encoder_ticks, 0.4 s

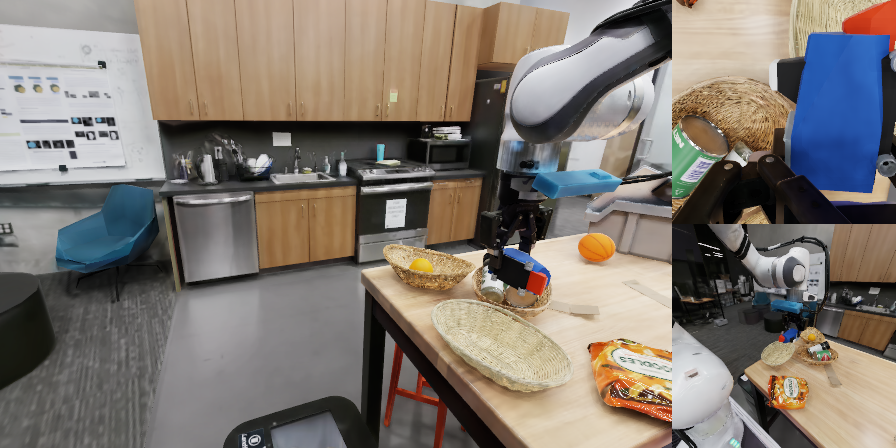R joints -3 -22 -3 -144 -1 122 2, 413 -40 163, -2 1 -100, 11 99 1, 64. Camera 78 488 415, 84 -43 -32, -46 -89 0
2016,1802,2018,411,2035,3437,2067,64

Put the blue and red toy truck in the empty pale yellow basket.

2073,1794,2058,327,2046,3524,2067,24
